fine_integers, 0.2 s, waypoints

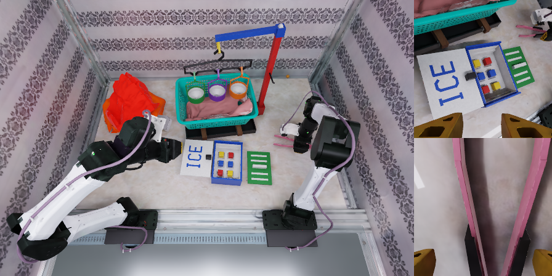R 327 -397 35, -4 0 -100, 96 -26 -3, 68. L 176 107 305, 49 -58 -65, -40 -81 42, 26. Camera -164 -4 945, 50 2 -87, 0 -100 -2
32741,-39708,3546,-24781,-18952,440,6765,17565,10676,30476,24183,-3403,8349,2594

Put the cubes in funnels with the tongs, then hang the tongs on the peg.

33141,-39041,8368,-26558,-16408,-274,6736,17566,10668,30502,24171,-3409,8357,2560
